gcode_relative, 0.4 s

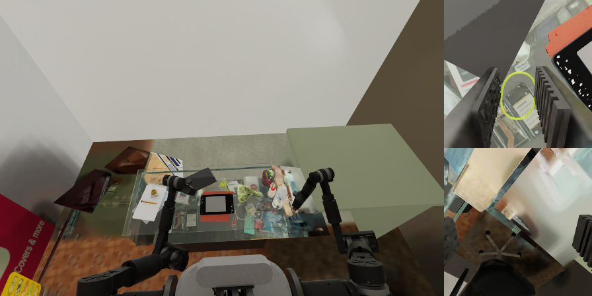R 483 -430 96, 0 0 -100, 67 -75 0, 80. L 618 206 89, 31 -27 -91, -60 -80 4, 23. Camera -43 21 1268, 64 -2 -77, -5 -100 -2

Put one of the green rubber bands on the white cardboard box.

T2 G91 G1 X-56.7 Y183.9 Z-27.0 A3.8 B4.0 C24.8 S17.1
